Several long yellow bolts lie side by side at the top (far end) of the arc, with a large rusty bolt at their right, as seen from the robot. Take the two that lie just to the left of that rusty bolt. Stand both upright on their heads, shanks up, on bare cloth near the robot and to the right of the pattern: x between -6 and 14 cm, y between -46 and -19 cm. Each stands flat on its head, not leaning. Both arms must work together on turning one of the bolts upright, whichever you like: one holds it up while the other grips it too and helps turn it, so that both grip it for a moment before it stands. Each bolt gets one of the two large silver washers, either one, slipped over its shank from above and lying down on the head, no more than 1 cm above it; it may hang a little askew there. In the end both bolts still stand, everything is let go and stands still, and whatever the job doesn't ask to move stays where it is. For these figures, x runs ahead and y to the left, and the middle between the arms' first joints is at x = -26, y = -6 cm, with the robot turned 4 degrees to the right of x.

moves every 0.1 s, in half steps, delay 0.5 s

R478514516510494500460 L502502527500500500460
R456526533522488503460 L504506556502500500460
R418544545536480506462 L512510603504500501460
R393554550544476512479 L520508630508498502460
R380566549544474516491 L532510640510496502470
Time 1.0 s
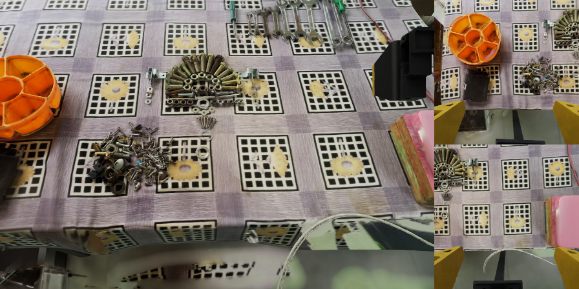C562 R564566307498590543600502501094 L423564303497587549600501505094

R382574549537474519500 L539516638510494502490
R385582546531474519500 L546520633512494501500
R388582541529474519500 L551524630512492501500
R393582529527474518500 L561530622512492501500
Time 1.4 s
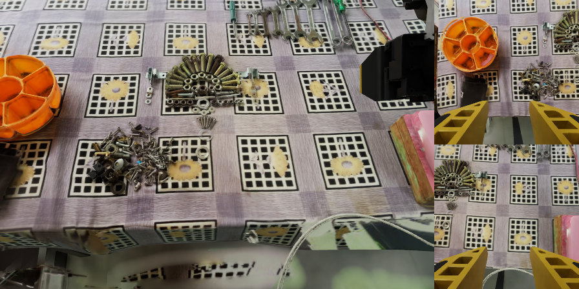C562 R553573317491579560599500514034 L425568317498588548600501502023

R395588521523474517500 L567534620513492499500
R403594505519476517500 L575540613513492499500
R409592494517476514500 L578544610513492499500
R419586478516476512500 L586550601511492498500
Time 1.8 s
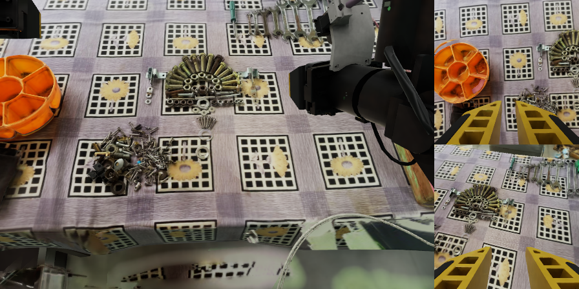C562 R533586328475560576595502530034 L433575340498586550600502501013

R425582469516478512500 L589554596513494497500
R436572455516478512500 L595558587513494497500
R445568445514478509500 L597562579513492497500
R460554442512482509500 L603564570513492495500
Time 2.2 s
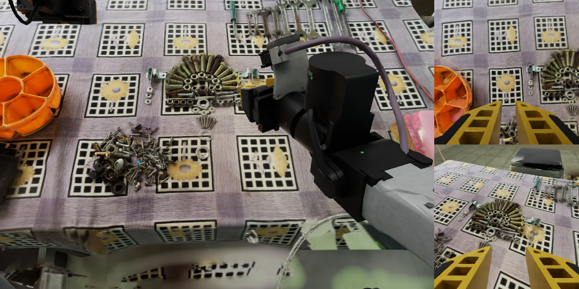C562 R516599333459541581590503544034 L446586359498584554600502501013

R468542444511482507500 L604568564513492495500
R478522469505490505500 L607572555512494494500
R483508492502496502500 L607574551513494495500
R486492509 L596566540512494494500
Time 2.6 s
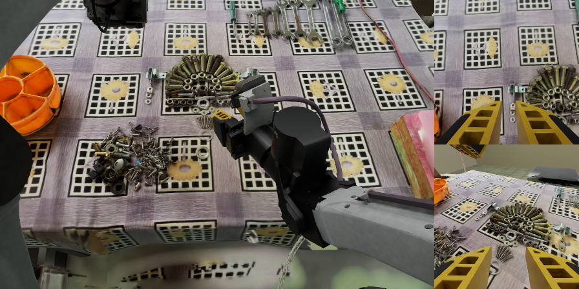C562 R505609327447525581584502555034 L463599374499582557600501501013

R486484517507502504500 L583556531512492494500
R485480519507502506500 L552536522509492496500
R487478522507502506500 L529524519506492499500
R489476520507502506500 L513516517506494501500
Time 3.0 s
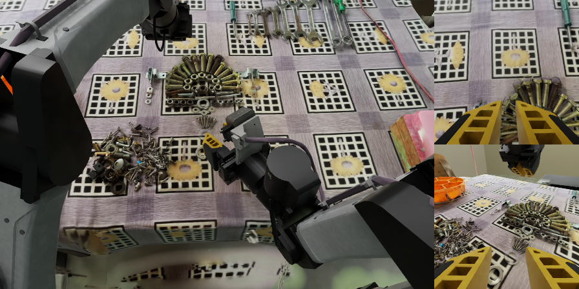C562 R501614320441521578580501560034 L481614382501580561600498501013

R492478517507502506500 L511516515506496501500
R493480515505502503500 L512516511
R493480515505502503500 L512516509
R493480515507502504500 L511512507
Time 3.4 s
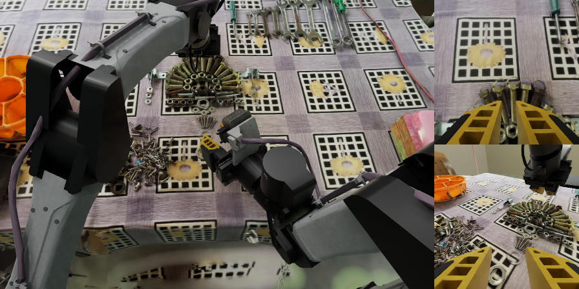C562 R500615321441520578580501560034 L492625384501579561600497501013

R493478515507502506500 L509512504
R493478515507502506500 L508512502
R493478515507502504500 L508510502
R493480515507502504500 L508510502
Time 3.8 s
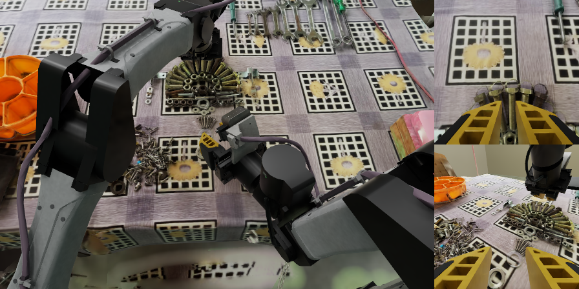C562 R500615321441521578580501560034 L492627386501578562600498502013

R493480515507502504500 L508510502
R493480513505502505500 L508510502
R493478513505502505500 L508510502
R491478512507502506500 L508510502
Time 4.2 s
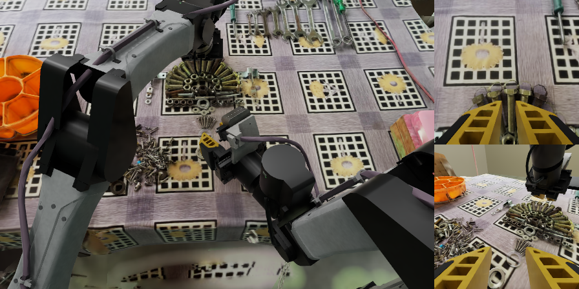C562 R500615321441520578580501560034 L492628386500578562600498502013

R491478512507502506500 L508510502
R491478512505502505500 L508510502
R493480513505502503500 L508510502
R493480513505502503500 L508510502
R493478515507500506500 L508510502
R493478513507500506500 L508510502
R493478513505500505500 L508508502
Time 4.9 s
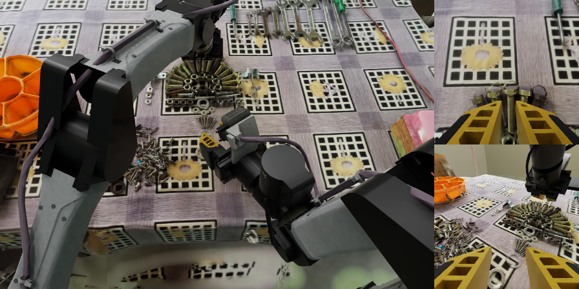C562 R500615321441520579580501560034 L492628386501578563600498502013

R491480512505500503500 L505504503
R491478512505500505500 L503502503
R493478513507500506500 L503502503
R493478513507500506500 L503502503
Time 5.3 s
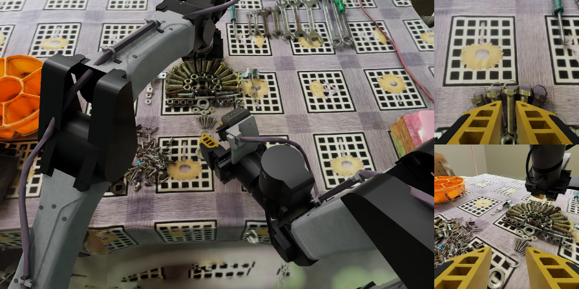C562 R500615322442520579580501559034 L493628386500578562600498502013

R493478513507500506500 L503502503
R491480512505500503500 L503504503
R491480512505500503500 L503502503
R493480513505500505500 L503502503
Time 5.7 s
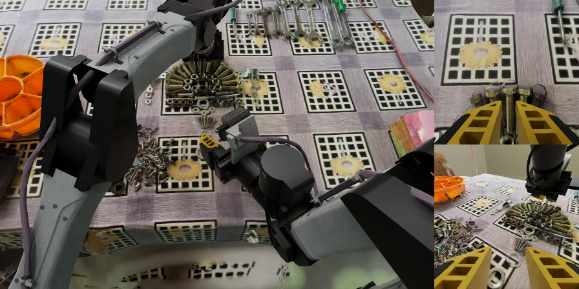C562 R500615321442520579580501559034 L493628386500578562600498502013

R493478513507500506500 L503502503
R493478513507500506500 L503502503
R491478512505500505500 L504508501500498502500
R491480512505500503500 L504514499
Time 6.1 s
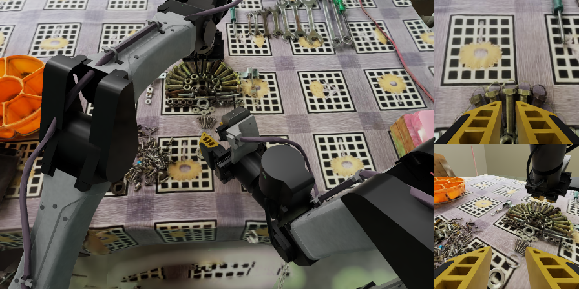C562 R500615321442520579580501559034 L493628386500578562600498502013

R493480513505500503500 L504516499498500502500
R493478513507500506500 L504512499
R493478513507500506500 L502514500
R491478512505500505500 L502514498498502500500
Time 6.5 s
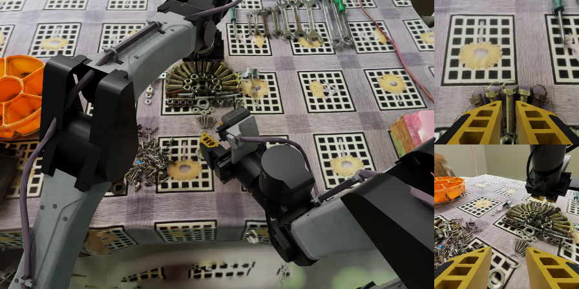C562 R500615322442520579580501559034 L493629386500578562600498503013

R491480512505500503500 L503520497
R493480513505500503500 L501524494
R493478513507500506500 L500530492493502503500
R491478512507500506500 L500532492493502503500
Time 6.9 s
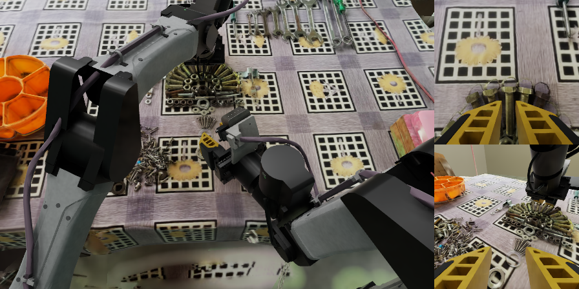C562 R500615322442520579580501559034 L493632385499579561600499503013

R491478512507500506500 L502528492493502503500
R493480513505500503500 L502526492494502501500
R493480513505500503500 L500500500500500500500
R493480513505500505500
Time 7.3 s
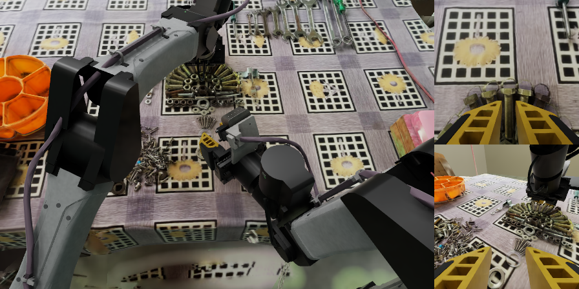C562 R500615321442520579580501559034 L493633386499579562600499503013

R491478512507500506500
R491478512507500506500
R493478513505500505500 L500502500500500500517
R493480513505500503500 L500502500500500500517
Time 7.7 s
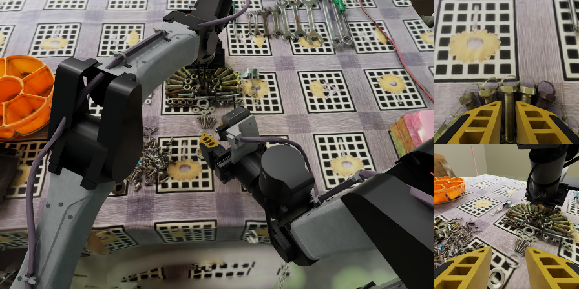C562 R500615321442520579580501559034 L493635385499579561600500503013

R491480512505500503500 L500502498498500500508
R491478512507500506500 L501504496
R493478513507500506500 L500504498
R493478513507500506500 L501504496
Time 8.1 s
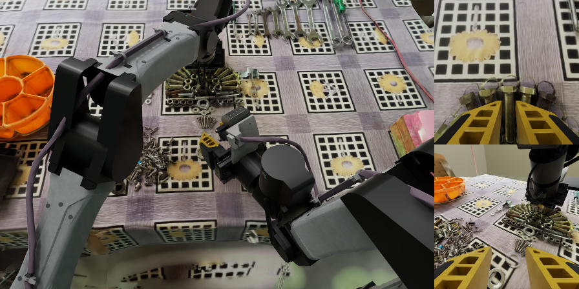C562 R500615322442520579580501559034 L493635385499579561600500503022

R493480513505500503500 L501504496498500500482
R491480512505500503500 L501504496498500500482
R491480512505500505500 L501504496498500500492
R493478513507500506500 L501504496
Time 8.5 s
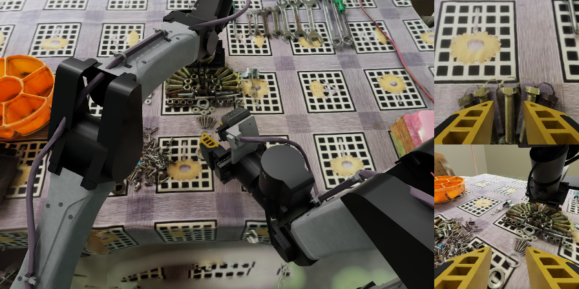C562 R500615322442520579580501559034 L493634386498579561600500503029

R493478513505500505500 L501504496
R493478513505500505500 L501504496
R491478512505500505500 L499510496
R491478512507500506500 L499514494496502501500
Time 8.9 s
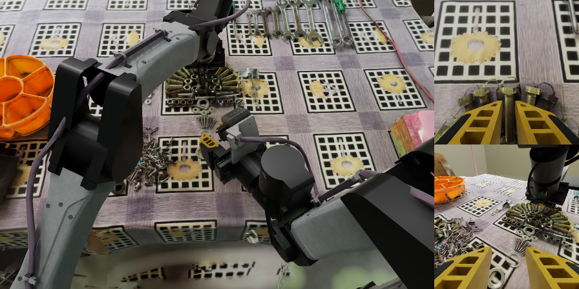C562 R500615321442520579580501559034 L493634386498579561600500503012

R493478513507500506500 L499514494
R493478513507500506500 L499516496
R493480513505500503500 L499522496496502501500
R491480512505500503500 L499524494493502503500
R491480512505500503500 L497530493493502503500
R493478513507500506500 L497534493493502503500
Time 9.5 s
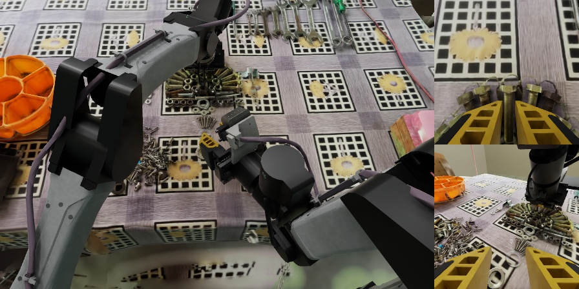C562 R500615322442520579580501559034 L493635385498580561600500503012

R493478513507500506500 L495536493493502503500
R493478513507500506500 L495542493491502504500
R491480512505500503500 L496550491491502504500
R491480512505500503500 L496552491491502504500
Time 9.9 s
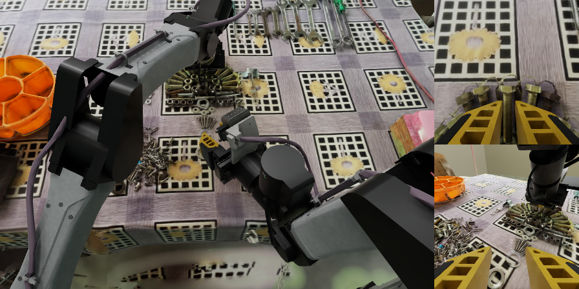C562 R500615321442520579580501559034 L493636385498579561600500503012

R493480513505500505500 L500500500500500500500
R493478513507500506500
R493478513507500506500
R491478512505500505500
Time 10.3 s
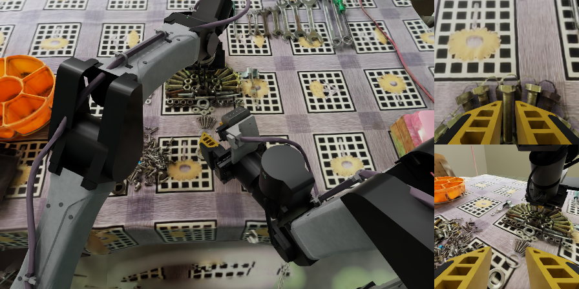C562 R500615322442520579580501559034 L493636385498579561600500503012

R491480512505500503500
R493480513505500503500
R493478513507500506500
R493478513507500506500
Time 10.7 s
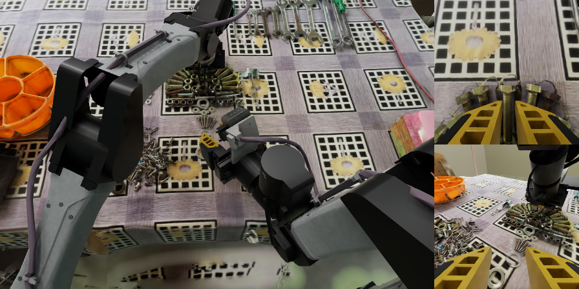C562 R500615322442520579580501559034 L493636385498579561600500503012

R491478512505500505500 L500502500500500500494
R491480512505500503500 L500502500500500500494
R493480513505500503500
R493478513507500506500
